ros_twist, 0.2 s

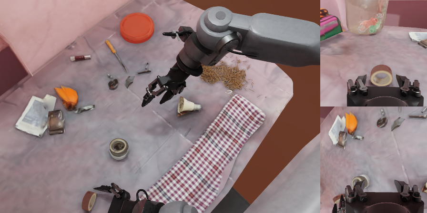R 450 -115 117, 20 52 -83, -19 -81 -56, 72. L 373 190 31, 75 44 -49, 50 -86 0, 71. Camera 116 171 968, 33 -31 -89, -69 -73 0

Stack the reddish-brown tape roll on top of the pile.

right_twist: {linear: {x: -0.002, y: -0.032, z: 0.008}, angular: {x: -0.49, y: -0.11, z: 0.49}}
right_gripper: {position: 0.072}
left_twist: {linear: {x: 0.000, y: 0.000, z: 0.000}, angular: {x: 0.00, y: 0.00, z: 0.00}}
left_gripper: {position: 0.072}
